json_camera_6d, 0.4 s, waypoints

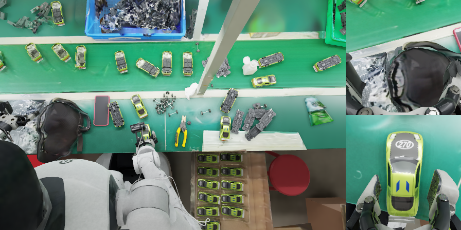R -139 115 1055, -13 -35 93, 97 -25 4, 75. L -668 -33 900, 20 -69 69, 97 24 -4, 120. Camera 1092, 0 -15 -99
{"right": {"position": [-0.139, 0.115, 1.055], "rotation": [-0.222, -0.902, -0.371, 0.966, -0.254, 0.041], "gripper": 0.075}, "left": {"position": [-0.668, -0.033, 0.900], "rotation": [0.139, -0.679, -0.721, 0.969, 0.244, -0.042], "gripper": 0.120}}

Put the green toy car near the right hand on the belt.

{"right": {"position": [-0.141, 0.117, 1.070], "rotation": [-0.195, -0.913, -0.359, 0.974, -0.223, 0.038], "gripper": 0.034}, "left": {"position": [-0.668, -0.033, 0.900], "rotation": [0.139, -0.679, -0.721, 0.969, 0.244, -0.042], "gripper": 0.120}}
